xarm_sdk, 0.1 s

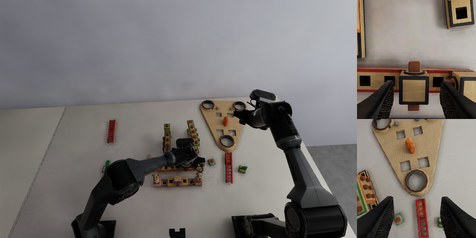R 339 -313 300, 53 -3 -85, -28 -95 -14, 50. L 280 -62 56, 25 -1 -97, -1 -100 0, 50. Camera -96 -35 887, 62 0 -79, -3 -100 -3
right.set_servo_cartesian([338.5, -313.0, 300.4, -170.4, -30.8, -21.2])
right.set_gripper_position(423)
left.set_servo_cartesian([280.2, -61.8, 56.2, 179.8, -14.7, -0.3])
left.set_gripper_position(424)

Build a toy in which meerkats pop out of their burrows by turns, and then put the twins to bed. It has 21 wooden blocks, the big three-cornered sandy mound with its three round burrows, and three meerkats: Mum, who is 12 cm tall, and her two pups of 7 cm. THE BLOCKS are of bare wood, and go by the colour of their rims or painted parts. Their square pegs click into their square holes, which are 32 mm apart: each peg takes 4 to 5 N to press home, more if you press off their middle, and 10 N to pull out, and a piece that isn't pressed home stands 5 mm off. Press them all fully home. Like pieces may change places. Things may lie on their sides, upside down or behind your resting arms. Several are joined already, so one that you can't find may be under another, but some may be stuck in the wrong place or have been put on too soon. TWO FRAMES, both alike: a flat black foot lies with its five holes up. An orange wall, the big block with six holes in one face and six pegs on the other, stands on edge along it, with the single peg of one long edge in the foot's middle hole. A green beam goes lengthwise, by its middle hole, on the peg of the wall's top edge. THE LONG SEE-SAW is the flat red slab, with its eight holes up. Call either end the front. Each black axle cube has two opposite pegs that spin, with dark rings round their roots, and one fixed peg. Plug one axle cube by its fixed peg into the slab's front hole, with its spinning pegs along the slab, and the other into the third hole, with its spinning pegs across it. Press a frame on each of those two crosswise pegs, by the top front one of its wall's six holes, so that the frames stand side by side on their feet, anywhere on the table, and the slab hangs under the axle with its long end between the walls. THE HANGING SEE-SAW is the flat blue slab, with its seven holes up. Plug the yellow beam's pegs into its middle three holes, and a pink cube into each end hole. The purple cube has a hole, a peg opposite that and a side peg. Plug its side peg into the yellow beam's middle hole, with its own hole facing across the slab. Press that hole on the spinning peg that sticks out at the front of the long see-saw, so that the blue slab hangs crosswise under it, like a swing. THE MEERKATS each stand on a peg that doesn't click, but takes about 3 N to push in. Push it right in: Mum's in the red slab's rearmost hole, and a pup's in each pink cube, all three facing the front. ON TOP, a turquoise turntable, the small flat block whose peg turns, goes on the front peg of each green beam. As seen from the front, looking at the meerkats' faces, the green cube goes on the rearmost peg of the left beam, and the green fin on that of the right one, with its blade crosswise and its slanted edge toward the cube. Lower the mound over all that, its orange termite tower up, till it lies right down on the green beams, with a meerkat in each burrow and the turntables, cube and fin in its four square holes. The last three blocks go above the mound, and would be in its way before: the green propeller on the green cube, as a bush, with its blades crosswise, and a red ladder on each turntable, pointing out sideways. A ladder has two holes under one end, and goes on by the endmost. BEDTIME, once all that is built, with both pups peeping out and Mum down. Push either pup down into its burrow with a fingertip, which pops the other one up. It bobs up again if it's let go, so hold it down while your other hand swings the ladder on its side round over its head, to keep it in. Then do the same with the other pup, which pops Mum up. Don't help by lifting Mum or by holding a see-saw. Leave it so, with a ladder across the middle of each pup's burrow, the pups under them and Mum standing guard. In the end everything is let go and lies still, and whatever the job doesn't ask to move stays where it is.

right.set_servo_cartesian([338.5, -313.0, 300.4, -170.5, -30.8, -21.1])
left.set_servo_cartesian([285.6, -59.2, 47.3, 179.9, -15.3, -0.5])
left.set_gripper_position(419)
